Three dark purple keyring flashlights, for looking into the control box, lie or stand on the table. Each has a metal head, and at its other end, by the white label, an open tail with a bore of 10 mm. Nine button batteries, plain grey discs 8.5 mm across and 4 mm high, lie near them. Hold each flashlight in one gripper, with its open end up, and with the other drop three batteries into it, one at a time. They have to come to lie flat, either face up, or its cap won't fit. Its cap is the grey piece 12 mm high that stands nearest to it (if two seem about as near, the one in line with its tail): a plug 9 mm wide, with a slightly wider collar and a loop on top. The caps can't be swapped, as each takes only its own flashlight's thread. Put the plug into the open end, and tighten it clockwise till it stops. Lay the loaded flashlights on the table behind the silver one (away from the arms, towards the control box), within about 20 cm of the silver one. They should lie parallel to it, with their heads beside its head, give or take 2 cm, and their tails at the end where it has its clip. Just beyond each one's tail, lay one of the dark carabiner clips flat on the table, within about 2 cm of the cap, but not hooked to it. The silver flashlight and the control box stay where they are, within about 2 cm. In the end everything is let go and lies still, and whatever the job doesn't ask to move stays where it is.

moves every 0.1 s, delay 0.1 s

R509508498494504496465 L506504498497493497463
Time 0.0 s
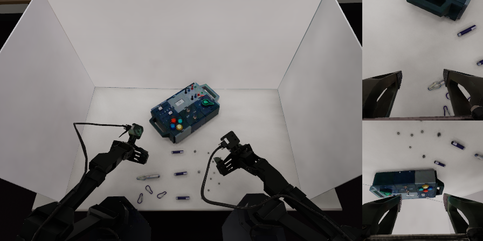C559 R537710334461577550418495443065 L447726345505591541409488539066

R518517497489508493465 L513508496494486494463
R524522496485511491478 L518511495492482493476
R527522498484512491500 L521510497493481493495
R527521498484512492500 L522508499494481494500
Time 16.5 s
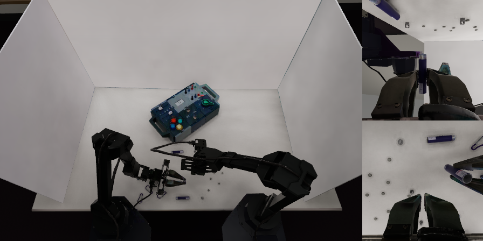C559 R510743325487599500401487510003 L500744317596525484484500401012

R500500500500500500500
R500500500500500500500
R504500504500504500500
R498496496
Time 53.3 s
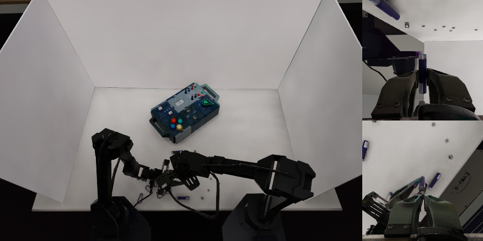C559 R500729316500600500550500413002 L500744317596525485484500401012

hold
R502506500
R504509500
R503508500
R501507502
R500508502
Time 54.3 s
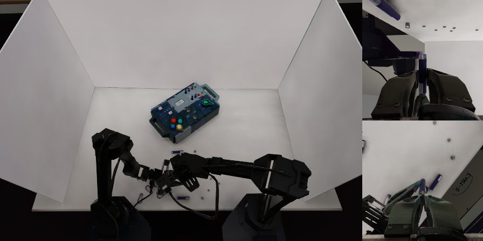C559 R500734316500600500550500414002 L500744317596525484484500401012

R500504501
R501503501 L501498500
R501504501 L501498500
R501504501 L501498500
R501504501 L501498500
R501503501 L501498500
R501504501 L501498499
R501503501
R501503500
R501503501
R501504500
R501504500
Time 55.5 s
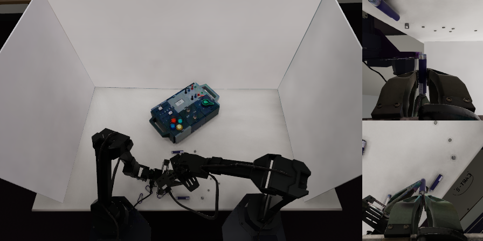C559 R500734317500600501550501414002 L499744317596525485484500401012

R500502501499523500498
R501502500499546500498
R501502500499559500498
R502502501499562500498
R501501501499562500498
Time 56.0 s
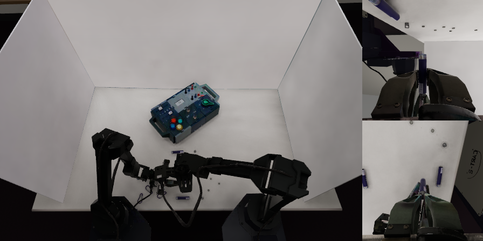C559 R500734316499600501497501400002 L500744317596525485484500401012

R502502500498562500498
R501502500498561500498
R501502500499562500498
R500503501499562500498
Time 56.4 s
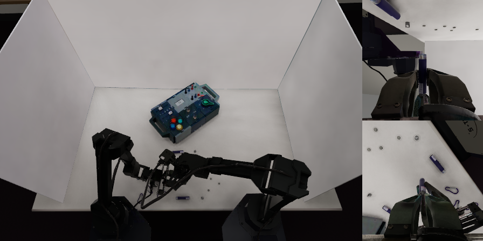C559 R499734316499600500427499432002 L500744317596524484484500401012

R500504501499561500498 L499501501
R500504501499561500498 L499502502
R500503501499562500498 L499502501
R499502501499562500498
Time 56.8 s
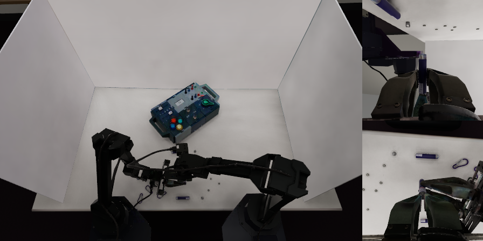C559 R499734316499600501400499505002 L500743317596524484483500401012

R500502501499562500499
R500502501499562500499
R499502501499562500499
R499502501499561500498
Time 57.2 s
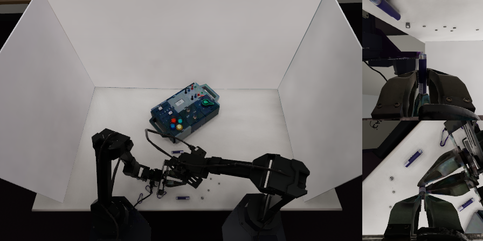C559 R499735317499600501433499574002 L500744317595525484483501401012

R500500500500500500498
R500500500500500500499
R500500500500504500498
R500501500500510500499
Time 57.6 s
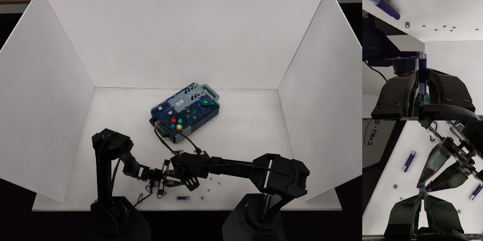C559 R499735317499600502452498588002 L500744317596525484483501401012

R500501500500503500499
hold
hold
R500501500500502500520
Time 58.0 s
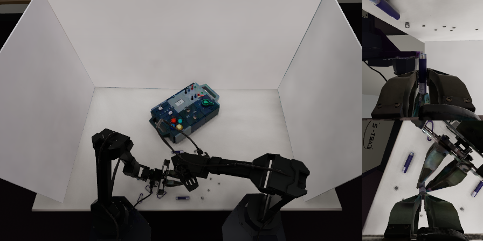C559 R499735317499600502456498590002 L500744317596525484484501401012

R500501499499502500521
R501501499500501500515
R501500500 L499502498
L500502499
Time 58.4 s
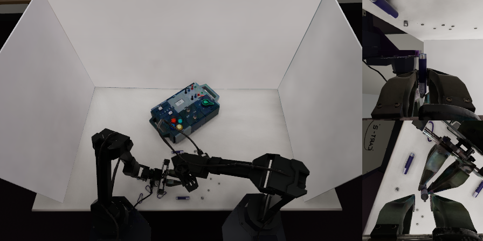C559 R499735317499600501457499590022 L500743318596524485485501401012

L500503499
hold
R510492502500494500508
R520485504500489500508
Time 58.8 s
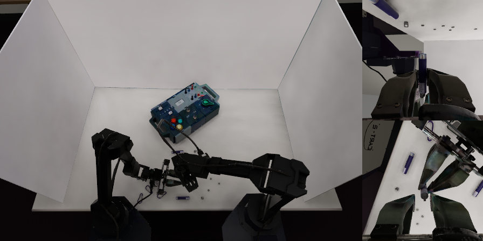C559 R499735317499600501456499590023 L500743318596524485484501401012

R530487507500484500505
R537494509500482500500
R539500509500480500500 L496494502505503501490
R540501508500480500500 L492486504510507502490
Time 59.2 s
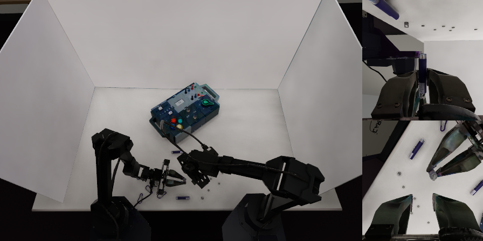C559 R509732318500600501438499578029 L500744317596525484483501401012

R540502508500481500500 L490488508515510503490
R539502509500481500500 L490495509518511503490
R540502509500481499500 L489502508519512503490
R539503508500481499500 L489504509520513502490
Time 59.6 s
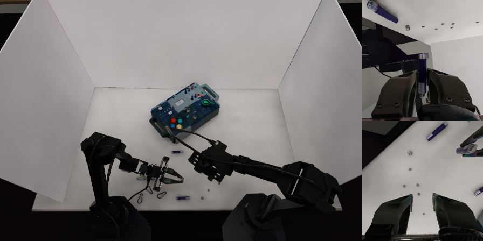C559 R522732321500600501419499559029 L496741318592532477471515406012

R540502508500481500500 L488505510520513501490
R539502508500480500500 L488505511520513501490
R540503508500481500500 L488505511520513501490
R539503508500481500500 L488505511520514501490
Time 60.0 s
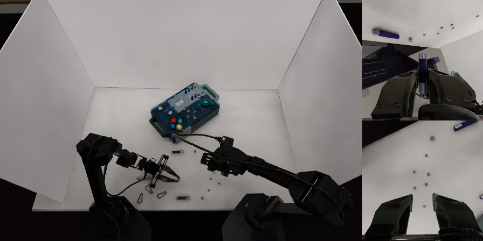C559 R536733324500600501407500536029 L492744319587540470456534417012

R540503507500481499500 L488505511520514501490
R539503507500481499500 L489504512520514501490
R540503507500481500500 L489504512520514501490
R540504507499481500500 L488505512520514500490
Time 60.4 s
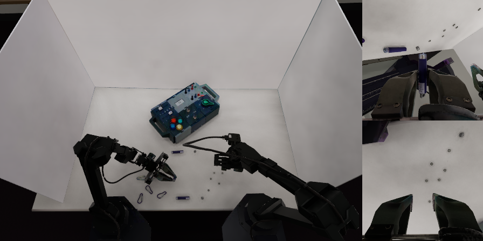C559 R549733327500600501400500510029 L488746321580549465441549436012

R540504507499481500500 L489504513520515500490
R539504506499481500500 L489504514520514500490
R525502504500489500500 L489504513520515500490
R512502502500497500500 L488504513520515500490
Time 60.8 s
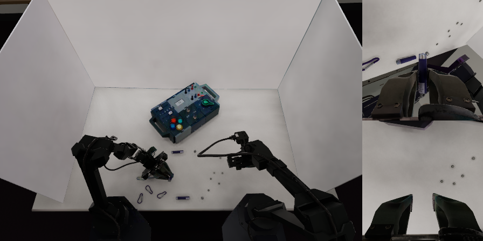C559 R563734329500600500401500485029 L484749323572558462431560460012

R502502501 L489504513520515500490
R501502501 L489504514520515500490
L489504514520515500490
L489504515519516500490
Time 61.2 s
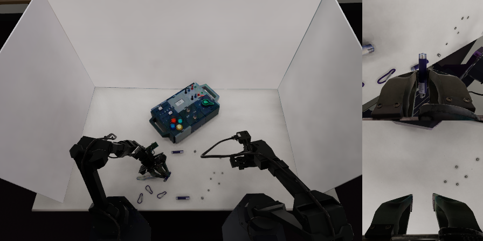C559 R564734329500600501401500484029 L480751325564566462425565487012

L489504514519516500490
L489503514519516499490
L490503514519516500490
L490503515519516500490
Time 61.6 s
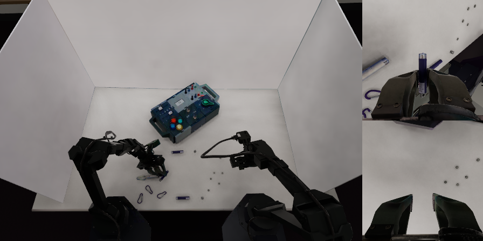C559 R564734329500600500401500483029 L475754327556574464425565516012

L490503515518517500490
L490503515518517500490
L490503515518517500490
L490503514518517500490
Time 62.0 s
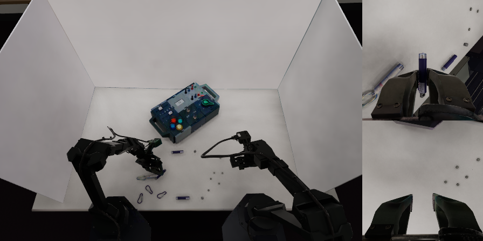C559 R564735329500600500401500483029 L471756329549581467431559542012

L491502514518518500490
L490503513518518501490
L490503511517518501490
L491503510517518501490
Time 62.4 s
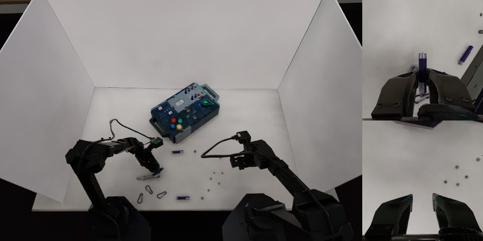C559 R564735329500600500401500483029 L467759333541587474442547567012

L491504508516518502490
L491504508516518502490
L491504508515519502490
L490504508515519502490
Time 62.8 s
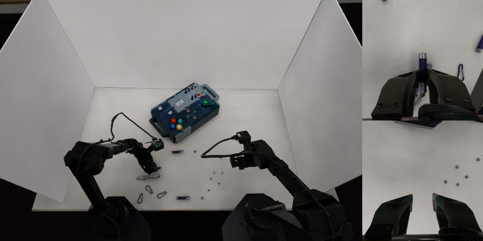C559 R564735329500600500401500483029 L463761336534592482458532585012

L491506507515519502490
L493506507515519503490
L496507504515518503490
L498508503514517503490
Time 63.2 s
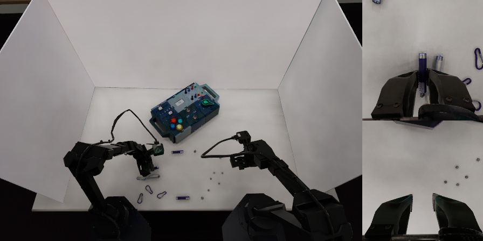C559 R564735329500600500401500483029 L459764338528595491479516596012

L499505502509512502490
L500505501505506501490
L501506500
L501508499
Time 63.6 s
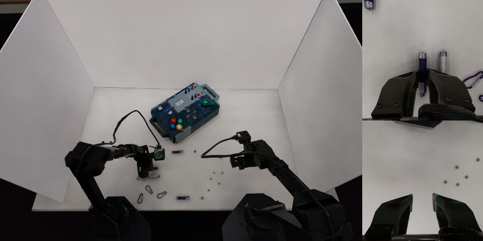C559 R564735329500600500401500483029 L459766339525597497492505600011

L501509498
L501509498
L501506498
L501503498
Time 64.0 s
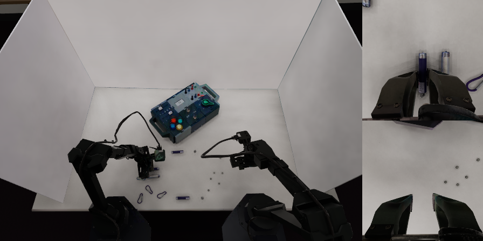C559 R564735329500600500401500483029 L459768339525597497492505600011

hold
L501501499
hold
L500501498
L501501498
L501501498
hold
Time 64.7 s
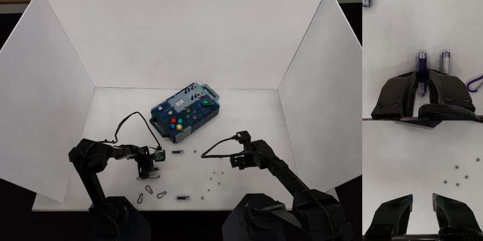C559 R564735329500600500401500483029 L459768339525597498492505600012

L500501498
hold
L500501498
hold
L500501499500500500514
L500501498499500500511
L500500499500500500509
hold
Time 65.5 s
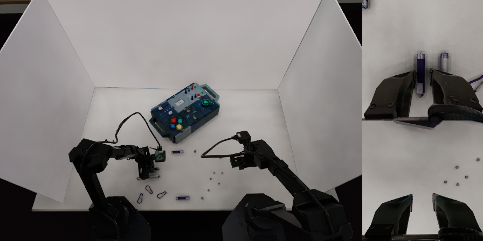C559 R564735329500600500401500483029 L459769338525597497492505600021

hold
L499500502
L496491501
L494481502
L497477500498493500506
L501478499495486501506
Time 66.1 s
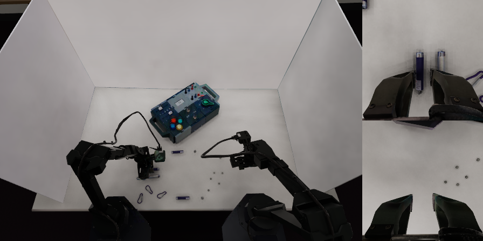C559 R564735329500600500401500483029 L459766337525597496492506599023

L505486495493482502500
L509491495492481502500
L512493496493481503500
L513493498493480503500
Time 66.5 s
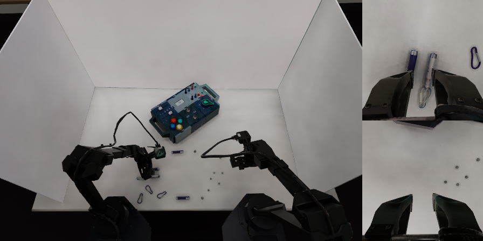C559 R564735329500600500401500483029 L460763333523597490469517594027

L514493498494480504500
L514493499495480504500
L515494499495480504500
L514494499495480504500
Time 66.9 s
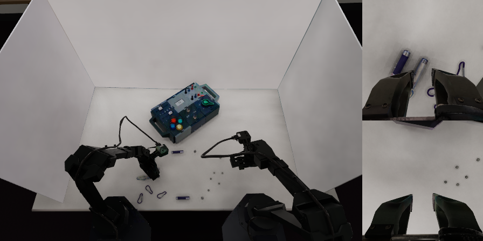C559 R564735329500600500401500483029 L464762330519597486445523580027

L515494498495480505500
L515494498495480506500
L514495497495480506500
L514495498496480506500
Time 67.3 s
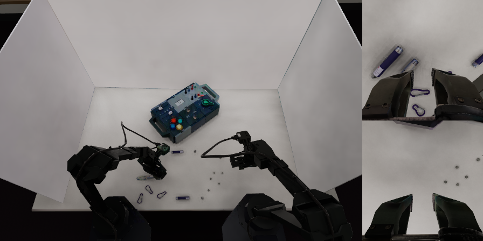C559 R564735329500600500401500483029 L468761327516597482424524561027

L514495498496480506500
L515495498497480507500
L515495498497480507500
L515496497497480508500
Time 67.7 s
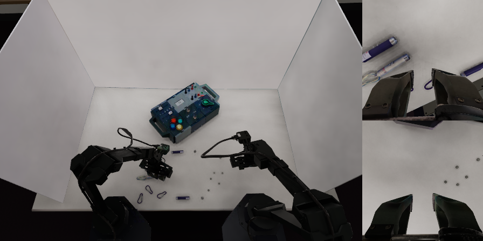C559 R564735329500600500401500483029 L472760324511597479409519537027

L515496498498479508500
L515495497499480508500
L515495498500480508500
L515495498500480508500
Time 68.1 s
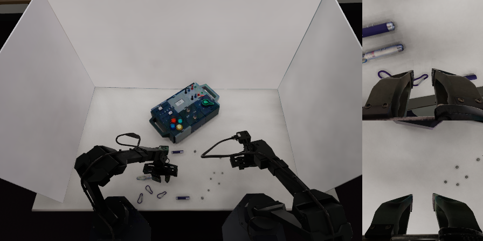C559 R564735329500600500401500483029 L476760321505597477401508511027

L515495497500480508500
L515495497500480508500
L515496497501480508500
L516495498502479508500
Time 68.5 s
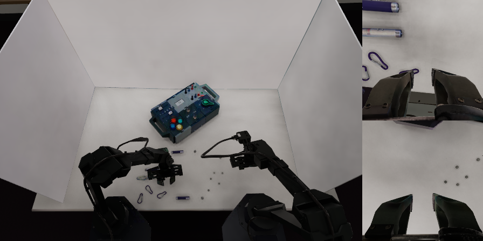C559 R564735329500600500401500483029 L479760318500597475401496485027

L515495497503480508500
L516495497503480508500
L516495497503480508500
L516495498504480508500
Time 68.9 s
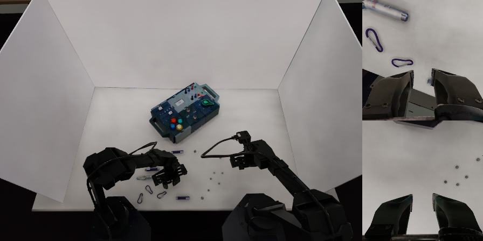C559 R564735329500600500401500483029 L483759315494597476410484459027

L515495497504480508500
L516495497505480508500
L516495496505480507500
L516495496506480507500
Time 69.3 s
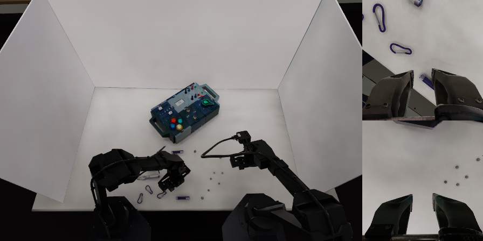C559 R564735329500600500401500483029 L487759313488597478426476437027

L516495496507479507500
L516494496507480507500
L515495495507480507500
L515494496507479506500
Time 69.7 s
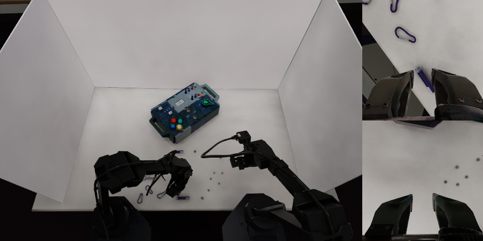C559 R564735329500600500401500483029 L491759310482597481448474419027

L516494496508480506500
L516494496509480506500
L515495495509480505500
L515495496510480505500
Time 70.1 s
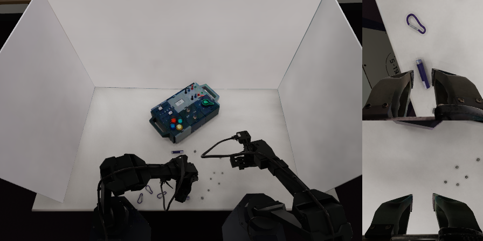C559 R564735329500600500401500483029 L495758307477596484473478406027

L513498498510480504500
L511501499510480504500
L509502501507487502500
L508503503503495500500
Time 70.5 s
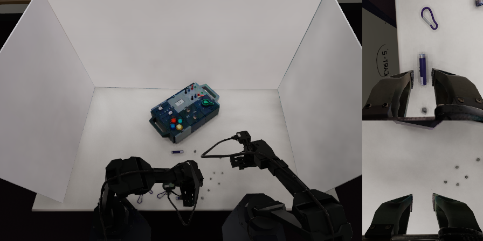C559 R564734329500600500401500483029 L497759306473596489498488401027

L507503504
L506503504
L506503505
L506501505
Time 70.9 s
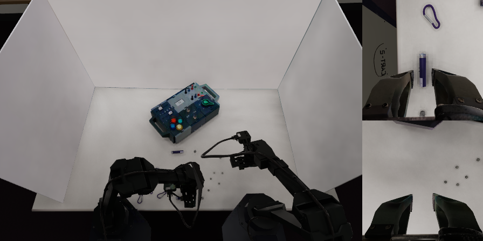C559 R564734329500600500401500483029 L497762305473596490500489401027

L506499504
L505496504
L505496504
L506495504
L505496505
L506495504
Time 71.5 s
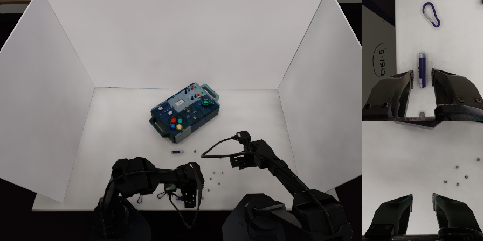C559 R564734329500600500401500483029 L498763305473596490500489401027

L504496503
L502497502
L501498502
L500498502
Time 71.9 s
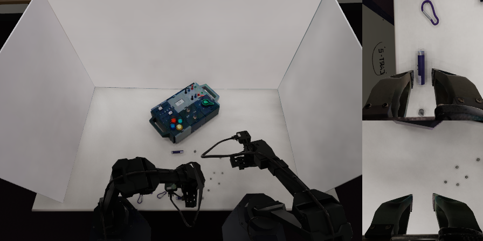C559 R564734329500600500401500483029 L499762306473596490500490401027

L500499500
hold
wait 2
L498506499
L498509499
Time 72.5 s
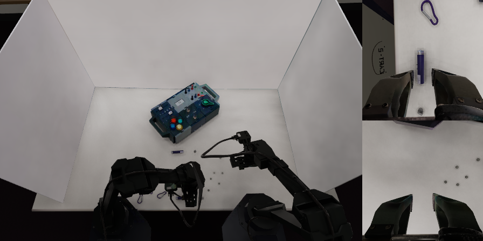C559 R564734329500600500401500483029 L499762306474596490500490400027

L495513497
L493511497
L491512496
L491512496
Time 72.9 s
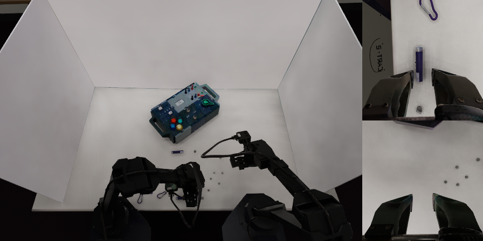C559 R564734329500600500401500483029 L500763307477597491500491400027

L491513496
L490514496499500503500
L490514496
L490512497
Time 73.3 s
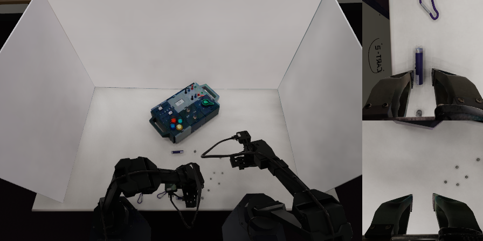C559 R564734329500600500401500483029 L499766306476597491500491400027

L491509496
L491507497499500503500
L492507497
L492506497
L492506497
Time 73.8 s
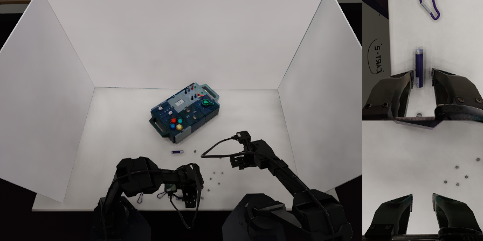C559 R564734329500600500401500483029 L499767306476597491500491400027

L494504498
L496503499
L498502499
hold
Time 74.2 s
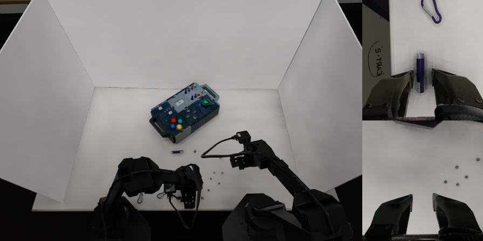C559 R564734329500600500401500483029 L497768306474596490501490400027

hold
L499500499500500500479
L499500500500500500479
L499500499500501500489
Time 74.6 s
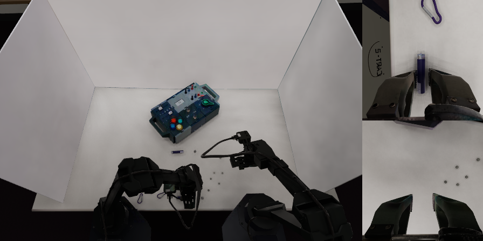C559 R564734329500600500401500483029 L497768306474596490501490400015

hold
hold
hold
L500487500496501501490
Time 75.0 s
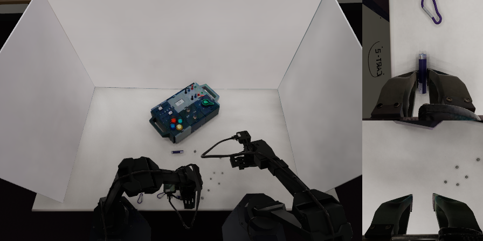C559 R564734329500600500401500483029 L497768305474596490501490400012

L500475499491502501490
L501473499484503501490
L506476502481502498490
L508480502479501496490
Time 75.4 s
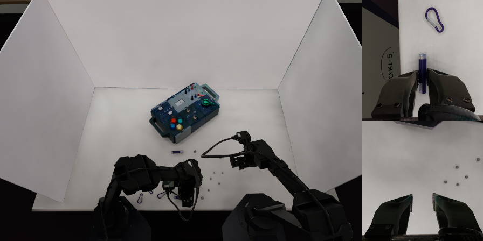C559 R564734329500600500401500483029 L495763304470593478498476403011

L508482502479501494490
R488509499500504501492 L507486501481500493490
R476518498500508503492 L506488501484500493490
R467523496500509504494 L506489502486500493490
